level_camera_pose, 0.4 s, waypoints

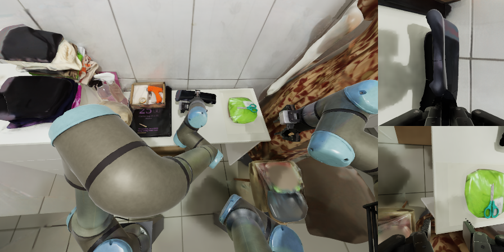R 392 535 280, -2 96 26, -2 -26 96, 46. L 66 673 532, 5 60 80, 4 -80 60, 10. Camera 798, 3 89 46, 100 -3 0
R598634320498596526498474596046 L517668383505560580504420560010

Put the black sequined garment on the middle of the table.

L518683365505555583503417555000
